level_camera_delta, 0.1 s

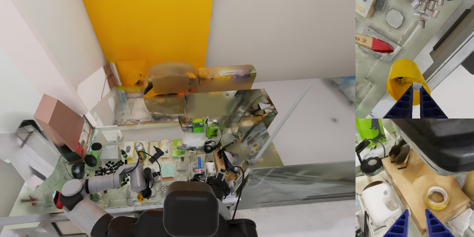R 238 1052 388, 37 47 80, 91 0 -42, 22. L -217 1089 293, 1 100 1, 67 0 -74, 11. Camera 1177, -2 78 62, 100 2 0

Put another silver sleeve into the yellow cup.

R500500500500500500501 L477530495498516501489
